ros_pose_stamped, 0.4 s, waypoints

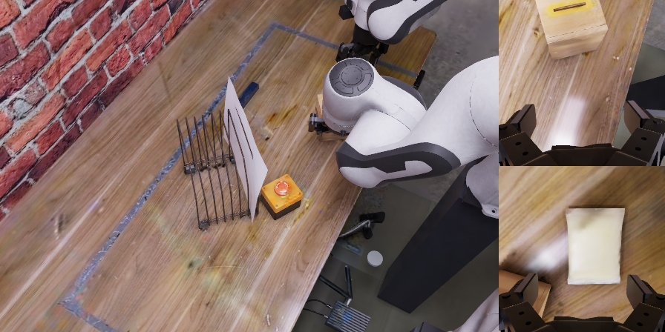R 437 -368 111, 0 3 -100, -63 -78 -3, 80. L 387 -95 166, 4 -37 -93, -94 -33 9, 79. Camera 273 550 996, 26 -47 -84, -88 -48 0
right_pose: {position: {x: 0.4368, y: -0.3682, z: 0.1105}, orientation: {x: -0.943, y: 0.334, z: 0.005, w: 0.016}}
right_gripper: {position: 0.0798}
left_pose: {position: {x: 0.3871, y: -0.0948, z: 0.1658}, orientation: {x: 0.807, y: -0.559, z: 0.127, w: 0.144}}
left_gripper: {position: 0.0788}

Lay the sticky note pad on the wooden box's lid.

right_pose: {position: {x: 0.4358, y: -0.3856, z: 0.0605}, orientation: {x: -0.946, y: 0.325, z: 0.003, w: 0.000}}
right_gripper: {position: 0.0850}
left_pose: {position: {x: 0.3634, y: -0.0232, z: 0.1960}, orientation: {x: 0.770, y: -0.615, z: 0.121, w: 0.119}}
left_gripper: {position: 0.0850}
